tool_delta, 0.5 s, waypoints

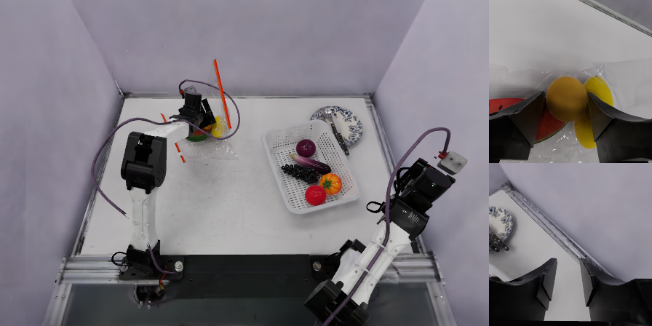R 492 698 361, 66 35 67, 71 0 -70, 34. L -177 883 740, 2 63 78, 93 -30 21, 66. Camera 944, -1 86 52, 100 1 0

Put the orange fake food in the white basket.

R500500500500500500501 L498502496500498501449
